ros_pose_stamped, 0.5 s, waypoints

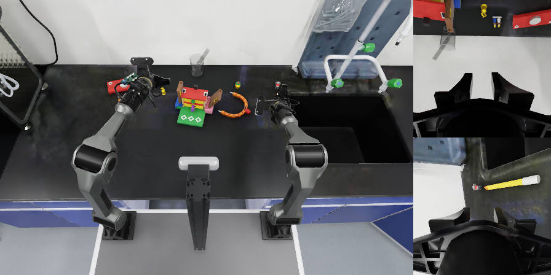R 480 -349 172, 75 -25 -61, -60 12 -79, 40. L 508 184 284, 81 -1 -59, 0 100 -2, 29. Camera -199 -12 1038, 50 -2 -87, -1 -100 2
right_pose: {position: {x: 0.4800, y: -0.3492, z: 0.1718}, orientation: {x: -0.554, y: 0.706, z: -0.367, w: 0.243}}
right_gripper: {position: 0.0399}
left_pose: {position: {x: 0.5080, y: 0.1845, z: 0.2842}, orientation: {x: -0.005, y: 0.891, z: -0.010, w: 0.454}}
left_gripper: {position: 0.0289}

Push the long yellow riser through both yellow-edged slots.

right_pose: {position: {x: 0.4705, y: -0.3568, z: 0.1355}, orientation: {x: -0.422, y: 0.808, z: -0.254, w: 0.323}}
right_gripper: {position: 0.0407}
left_pose: {position: {x: 0.4690, y: 0.2287, z: 0.2994}, orientation: {x: -0.032, y: 0.890, z: 0.006, w: 0.455}}
left_gripper: {position: 0.0294}
